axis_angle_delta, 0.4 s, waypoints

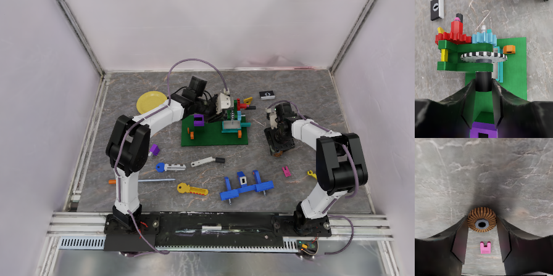R 299 -251 16, 25 7 -97, 25 -97 0, 44. L 408 -26 112, 16 -81 -57, -98 -5 -21, 24. Camera -160 0 962, 48 4 -88, 2 -100 -3

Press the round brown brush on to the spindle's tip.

right position: 0.3 0.7 3.2; rotation: 0.92 0.09 -0.37 2.9; gripper: 0.0
left position: 0.0 0.0 0.0; gripper: 1.4
